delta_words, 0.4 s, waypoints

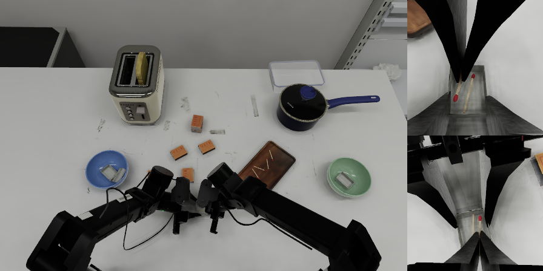R 16 869 248, -45 89 10, 24 1 97, 0. L -12 888 244, 81 59 -3, -2 -2 -100, 33. Camera 902, 0 87 50, 100 -1 0

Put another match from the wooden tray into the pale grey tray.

R left 3 up 2 away 2 tipleft 1 close 1 L tipaway 0 close 1
